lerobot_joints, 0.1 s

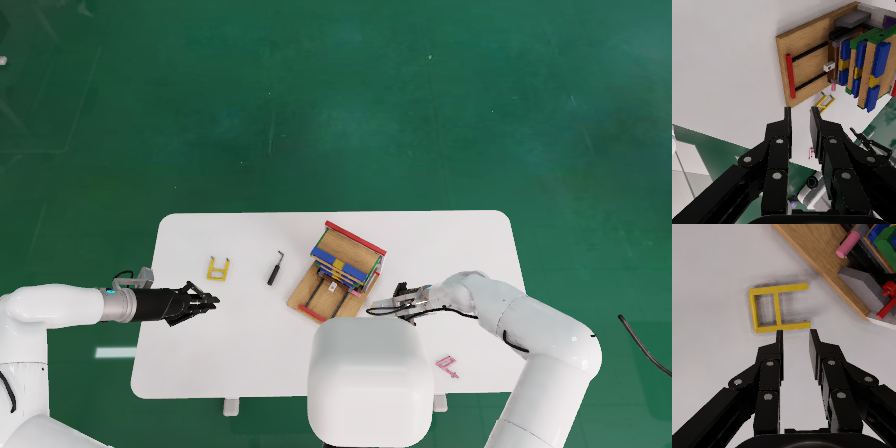R joints -55 59 57 75 -72 -43 21, 491 -156 137, 22 24 -95, 93 23 28, 20. L joints 56 -20 -92 -58 -122 -83 52, 433 310 293, 31 -53 -79, 65 -49 58, 15. Camera 75 8 1393, 47 1 -88, 4 -100 1
{"right_j1.pos": -54.9, "right_j2.pos": 59.4, "right_j3.pos": 57.3, "right_j4.pos": 75.1, "right_j5.pos": -72.2, "right_j6.pos": -43.0, "right_j7.pos": 21.3, "right_grip.pos": 20, "left_j1.pos": 56.1, "left_j2.pos": -20.4, "left_j3.pos": -92.5, "left_j4.pos": -58.3, "left_j5.pos": -122.4, "left_j6.pos": -83.2, "left_j7.pos": 52.3, "left_grip.pos": 15}

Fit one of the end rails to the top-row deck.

{"right_j1.pos": -57.1, "right_j2.pos": 62.1, "right_j3.pos": 55.2, "right_j4.pos": 74.3, "right_j5.pos": -75.5, "right_j6.pos": -41.3, "right_j7.pos": 22.1, "right_grip.pos": 19, "left_j1.pos": 56.1, "left_j2.pos": -20.4, "left_j3.pos": -92.5, "left_j4.pos": -58.3, "left_j5.pos": -122.4, "left_j6.pos": -83.2, "left_j7.pos": 52.3, "left_grip.pos": 16}
